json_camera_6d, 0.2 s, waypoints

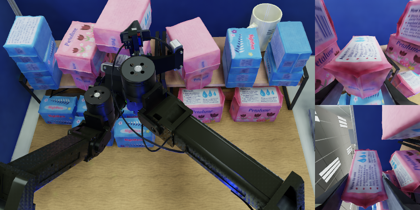R -47 -157 688, -7 -83 56, 5 55 83, 70. L -84 -81 850, 29 -69 66, 96 20 -20, 70. Camera 859, -6 -55 -83
{"right": {"position": [-0.047, -0.157, 0.688], "rotation": [0.996, -0.090, -0.002, 0.052, 0.553, 0.832], "gripper": 0.070}, "left": {"position": [-0.084, -0.081, 0.850], "rotation": [-0.005, -0.690, -0.724, 0.958, 0.205, -0.202], "gripper": 0.070}}

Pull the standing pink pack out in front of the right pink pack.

{"right": {"position": [-0.047, -0.157, 0.687], "rotation": [0.996, -0.091, -0.003, 0.053, 0.553, 0.831], "gripper": 0.029}, "left": {"position": [-0.097, -0.047, 0.821], "rotation": [-0.007, -0.692, -0.722, 0.958, 0.202, -0.203], "gripper": 0.029}}
